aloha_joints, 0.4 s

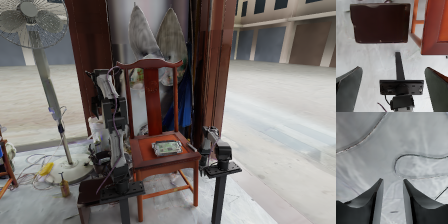R joints -16 186 113 -8 -3 -12, 404 -392 57, 18 1 -98, -5 -100 -2, 27. L joints 11 85 110 -88 5 9, 270 323 733, 46 -1 -89, 0 -100 1, 87. Camera -738 280 1094, 90 -28 -34, -30 -95 0
[0.192, 1.490, 1.924, -1.540, 0.093, 0.163, 1.00, -0.279, 3.242, 1.978, -0.138, -0.059, -0.217, 0.31]

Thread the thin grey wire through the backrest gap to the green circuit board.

[0.192, 1.490, 1.924, -1.540, 0.093, 0.163, 1.00, -0.278, 3.368, 2.137, -0.208, -0.059, -0.238, 0.32]
